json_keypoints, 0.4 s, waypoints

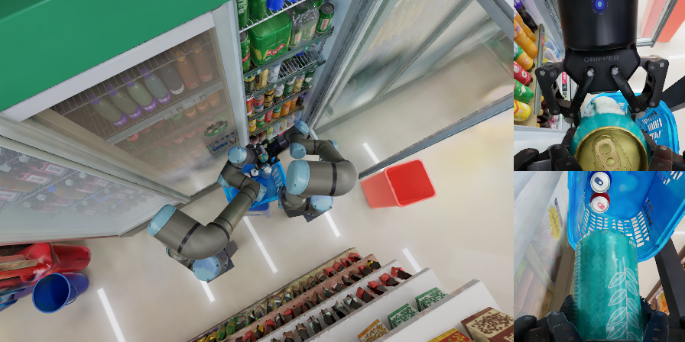R 356 -184 987, 4 73 -68, -100 2 -3, 66. L 355 -171 1036, 1 -39 -92, -99 10 -5, 66. Camera 49 18 2397, 18 -10 -98, -50 -87 0
{"right": {"points": [352.0, -272.6, 1068.0, 399.2, -185.4, 987.9, 313.2, -183.6, 985.3]}, "left": {"points": [354.5, -124.4, 1146.4, 312.7, -167.1, 1033.8, 398.2, -175.8, 1038.3]}}

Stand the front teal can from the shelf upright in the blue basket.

{"right": {"points": [352.1, -272.6, 1068.0, 406.2, -185.5, 988.2, 306.6, -183.6, 985.0]}, "left": {"points": [354.6, -124.3, 1146.4, 333.0, -169.2, 1034.9, 378.0, -173.7, 1037.2]}}
